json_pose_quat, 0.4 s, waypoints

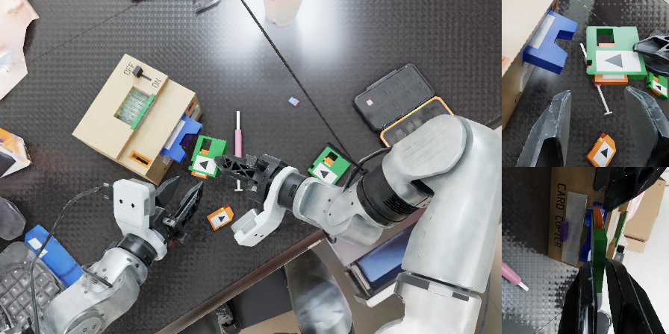R 284 -50 108, 69 62 -38, 17 36 92, 8. L 272 11 93, 58 -71 -40, -59 -71 39, 37. Camera 142 -47 720, 19 -6 -98, -35 -94 -1
{"right": {"position": [0.284, -0.050, 0.108], "rotation": [0.265, 0.278, 0.782, 0.491], "gripper": 0.008}, "left": {"position": [0.272, 0.011, 0.093], "rotation": [0.335, 0.817, -0.185, 0.431], "gripper": 0.037}}

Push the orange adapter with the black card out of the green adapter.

{"right": {"position": [0.286, -0.055, 0.104], "rotation": [0.279, 0.278, 0.786, 0.477], "gripper": 0.000}, "left": {"position": [0.267, 0.004, 0.099], "rotation": [0.352, 0.810, -0.189, 0.429], "gripper": 0.038}}
